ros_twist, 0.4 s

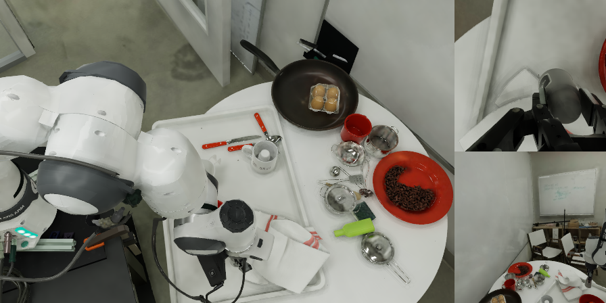R 449 -237 127, 2 -1 -100, -11 99 -1, 39. Camera 338 -471 1252, 16 43 -89, 94 -34 0

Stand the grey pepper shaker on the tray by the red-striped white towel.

twist: {linear: {x: 0.220, y: 0.167, z: -0.002}, angular: {x: 0.00, y: 0.01, z: -0.16}}
gripper: {position: 0.000}
